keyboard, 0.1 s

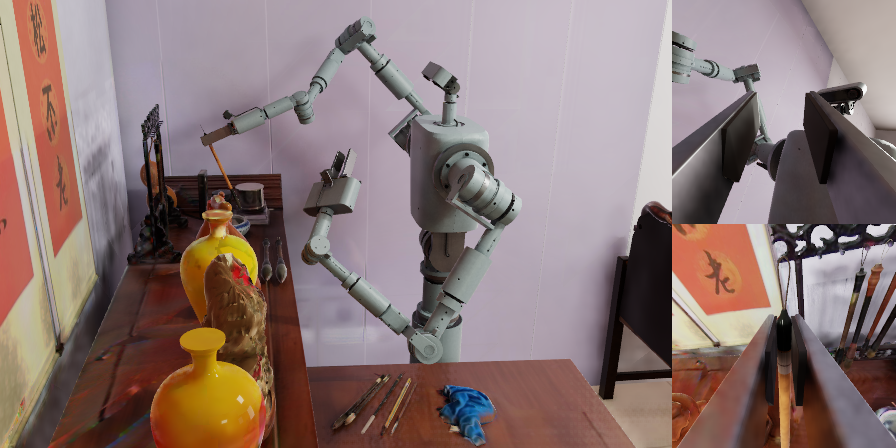R -382 433 1906, -89 37 -26, -20 19 96, 9. L 28 442 1747, 29 -66 69, 74 -30 -61, 35. Camera 1059, 0 34 94, 100 0 0

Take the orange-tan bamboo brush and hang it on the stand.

R> a25 f10 w12 i1 e2 j4 x9
